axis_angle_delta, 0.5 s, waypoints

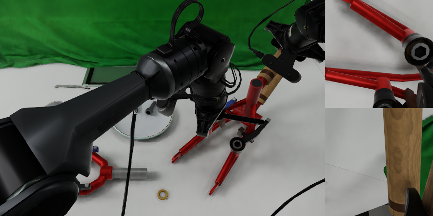R 542 -293 199, 62 -28 -73, 61 77 21, 33. L 360 -85 149, 25 -29 -92, 90 -29 34, 10. Camera 33 40 536, 67 -3 -75, 0 -100 3

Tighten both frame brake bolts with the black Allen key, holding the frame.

right position: 0.0 0.0 0.0; rotation: -0.72 0.60 -0.34 0.1; gripper: 2.8
left position: -0.1 0.1 0.0; rotation: 0.70 0.00 0.72 1.2; gripper: 0.0
